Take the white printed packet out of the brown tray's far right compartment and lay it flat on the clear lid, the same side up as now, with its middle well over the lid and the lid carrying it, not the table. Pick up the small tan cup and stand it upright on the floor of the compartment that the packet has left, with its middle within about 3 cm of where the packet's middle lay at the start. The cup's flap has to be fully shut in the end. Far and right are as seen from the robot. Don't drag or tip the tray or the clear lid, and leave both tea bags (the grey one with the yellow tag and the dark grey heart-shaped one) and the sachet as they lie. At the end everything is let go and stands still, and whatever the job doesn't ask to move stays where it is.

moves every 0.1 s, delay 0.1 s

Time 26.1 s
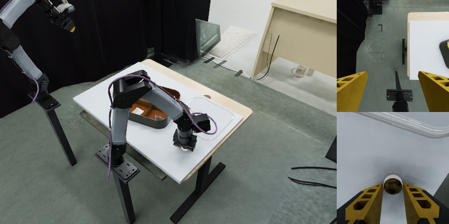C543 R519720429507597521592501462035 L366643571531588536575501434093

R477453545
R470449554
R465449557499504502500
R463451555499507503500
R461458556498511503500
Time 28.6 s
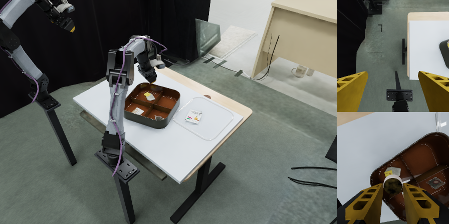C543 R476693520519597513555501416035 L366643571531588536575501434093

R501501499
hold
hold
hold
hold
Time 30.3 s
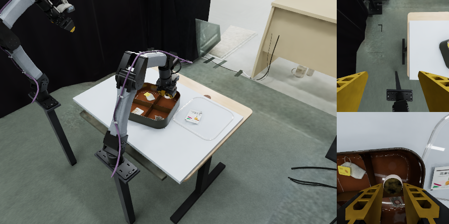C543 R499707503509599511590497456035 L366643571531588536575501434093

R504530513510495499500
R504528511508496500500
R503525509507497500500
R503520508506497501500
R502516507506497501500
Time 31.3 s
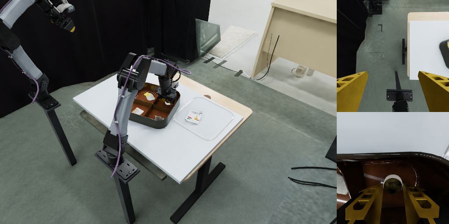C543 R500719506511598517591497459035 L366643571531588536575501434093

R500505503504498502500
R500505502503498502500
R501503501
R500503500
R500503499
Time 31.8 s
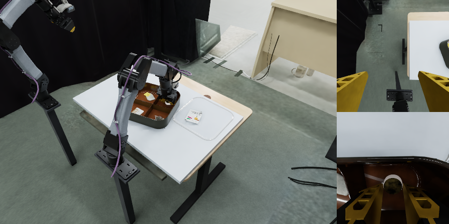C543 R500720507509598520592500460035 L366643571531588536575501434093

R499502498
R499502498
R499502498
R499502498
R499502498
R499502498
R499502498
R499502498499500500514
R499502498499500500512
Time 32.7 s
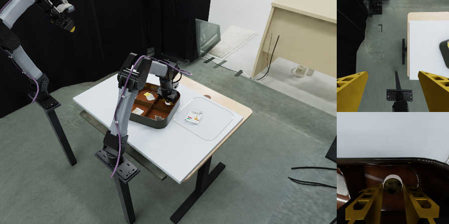C543 R500720507508597521592500461037 L366643571531588536575501434093

R499501498499500500507
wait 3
R500494499
R500487499
R499477499
R499466499
R499446499
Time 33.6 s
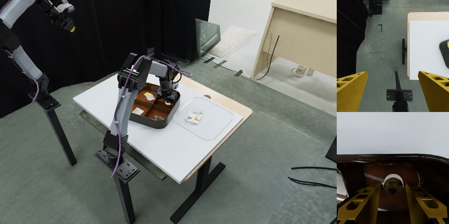C543 R499720506507598520592501461047 L366643571531588536575501434093

R499427500
R498419499503500498500
R496417497503500498500
R494432494
R493447492
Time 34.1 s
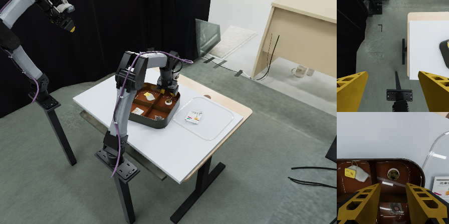C543 R500703508508598521592501461047 L366643571531588536575501434093

R493463491
R494470493
R496471496
R497471499503500498500
R498471500504500497500
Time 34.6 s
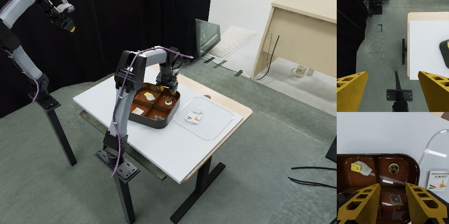C543 R499699505506598517592501461047 L366643571531588536575501434093

R498471501504500497500
R499473501504500497500
R500480501503501498500
R500492500
R499502499
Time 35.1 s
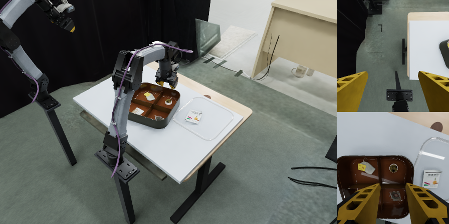C543 R499691506509597522592501461047 L366643571531588536575501434093

R499506499
R500505500
R500505500
R500505501
R500505501
R499505501
R500505501
R500505501
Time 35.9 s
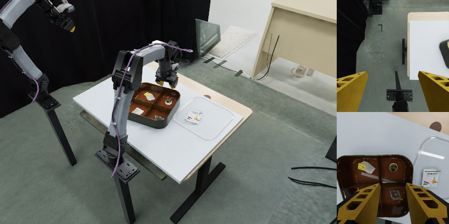C543 R499691505509597521592500460047 L366643571531588536575501434093

R499505500
R499504500
R499504500
R499504499
R499504499
R500504499
R500504499
R499503499
R499502499
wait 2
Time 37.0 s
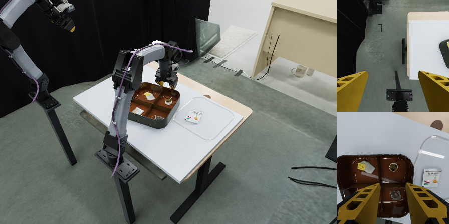C543 R499692505508597521592500460047 L366643571531588536575501434093

done
